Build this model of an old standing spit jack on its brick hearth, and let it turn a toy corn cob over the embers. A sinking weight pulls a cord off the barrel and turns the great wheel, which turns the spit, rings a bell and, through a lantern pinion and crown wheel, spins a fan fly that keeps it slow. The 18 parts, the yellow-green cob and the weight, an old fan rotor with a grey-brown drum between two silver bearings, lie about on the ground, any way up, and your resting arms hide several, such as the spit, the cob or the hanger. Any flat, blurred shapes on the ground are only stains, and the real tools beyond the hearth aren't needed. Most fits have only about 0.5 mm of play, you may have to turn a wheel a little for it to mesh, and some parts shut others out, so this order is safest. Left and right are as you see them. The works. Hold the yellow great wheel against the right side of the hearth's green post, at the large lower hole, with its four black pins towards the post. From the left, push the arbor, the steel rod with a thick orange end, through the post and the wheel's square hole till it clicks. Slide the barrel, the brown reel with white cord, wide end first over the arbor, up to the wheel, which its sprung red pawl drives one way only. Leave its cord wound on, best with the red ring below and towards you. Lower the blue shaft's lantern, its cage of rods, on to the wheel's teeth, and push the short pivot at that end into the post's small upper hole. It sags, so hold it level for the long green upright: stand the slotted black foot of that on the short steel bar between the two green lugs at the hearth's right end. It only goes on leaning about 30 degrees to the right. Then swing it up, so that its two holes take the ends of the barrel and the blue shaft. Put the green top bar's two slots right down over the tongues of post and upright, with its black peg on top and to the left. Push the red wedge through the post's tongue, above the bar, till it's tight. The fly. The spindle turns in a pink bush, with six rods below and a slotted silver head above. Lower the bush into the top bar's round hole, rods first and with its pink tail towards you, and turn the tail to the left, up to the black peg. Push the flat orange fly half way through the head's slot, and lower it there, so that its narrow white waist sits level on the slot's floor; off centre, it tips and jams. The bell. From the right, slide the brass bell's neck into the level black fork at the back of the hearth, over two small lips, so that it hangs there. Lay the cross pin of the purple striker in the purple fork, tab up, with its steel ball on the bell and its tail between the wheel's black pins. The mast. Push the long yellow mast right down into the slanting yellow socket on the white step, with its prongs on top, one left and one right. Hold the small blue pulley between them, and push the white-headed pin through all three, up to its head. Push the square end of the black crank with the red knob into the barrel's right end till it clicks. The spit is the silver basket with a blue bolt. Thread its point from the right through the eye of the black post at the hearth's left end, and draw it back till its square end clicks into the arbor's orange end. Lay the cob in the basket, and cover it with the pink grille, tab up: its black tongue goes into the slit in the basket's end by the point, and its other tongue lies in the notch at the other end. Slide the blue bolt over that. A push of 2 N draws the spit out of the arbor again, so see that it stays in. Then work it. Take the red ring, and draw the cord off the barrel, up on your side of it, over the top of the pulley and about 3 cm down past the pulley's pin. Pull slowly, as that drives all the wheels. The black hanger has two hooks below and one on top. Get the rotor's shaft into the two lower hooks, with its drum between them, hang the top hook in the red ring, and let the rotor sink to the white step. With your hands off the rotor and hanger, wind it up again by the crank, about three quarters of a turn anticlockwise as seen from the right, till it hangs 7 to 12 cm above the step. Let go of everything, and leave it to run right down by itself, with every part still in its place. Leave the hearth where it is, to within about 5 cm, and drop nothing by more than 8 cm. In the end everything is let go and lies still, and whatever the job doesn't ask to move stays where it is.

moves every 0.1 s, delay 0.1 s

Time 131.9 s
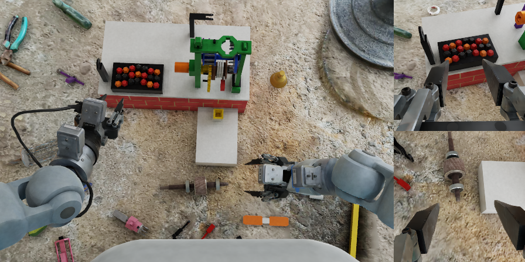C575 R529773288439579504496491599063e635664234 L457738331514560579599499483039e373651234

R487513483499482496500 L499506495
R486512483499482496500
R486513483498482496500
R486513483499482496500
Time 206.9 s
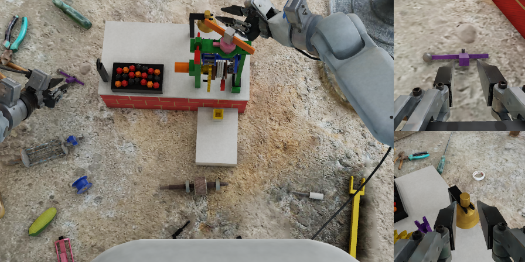C575 R513738382425551542551504586024e606679268 L415793362536571561587498451026e393667263

L499504503
L501505504
L503506504
L502505504
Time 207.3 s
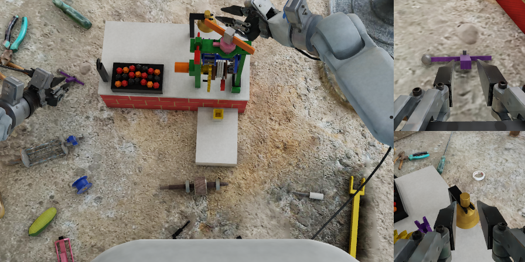C575 R513738382425551542551504586024e606679268 L415794364535571561587498451026e396670264

L500505504
L499503503
hold
L499500500500500501474
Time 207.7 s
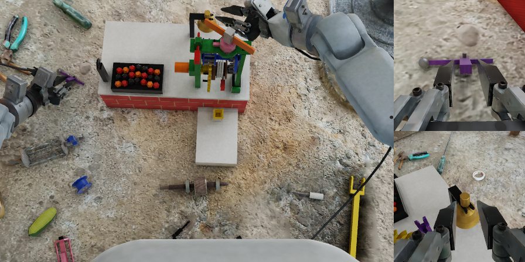C575 R513738382425551542551504586024e606679268 L415796365535571561587498451026e398671265

L500500499500500500474
L501500499500500500484
L500500500500500500489
L500500500500500500489
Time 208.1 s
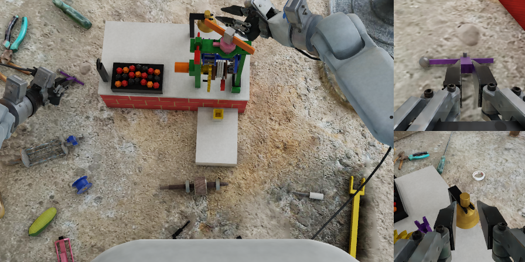C575 R513738382425551542551504586024e606679268 L416796365534573560587499451012e397669267

L500500500500500500489
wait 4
L500499501494501504490
L501499502488501508490
L503498503485500509490
L505497502485501509490
L505497503485501509490
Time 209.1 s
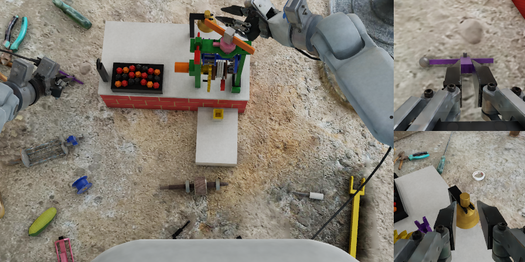C575 R513738382425551542551504586024e606679268 L415796366526585545588499452012e398664272

L505498504486501509490
L504498505486501509490
L502499505486501509490
L501499506486500510490
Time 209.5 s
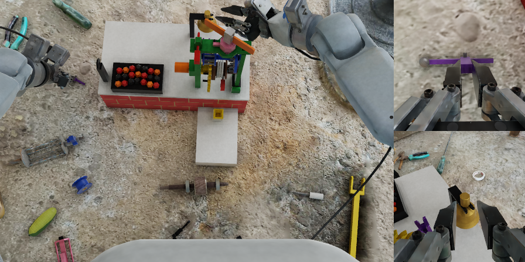C575 R513738382425551542551504586024e606679268 L418796367516596525587498451012e406662281

L499499507486500510490
L498500505493500506490
L494500504499500503490
L491501500
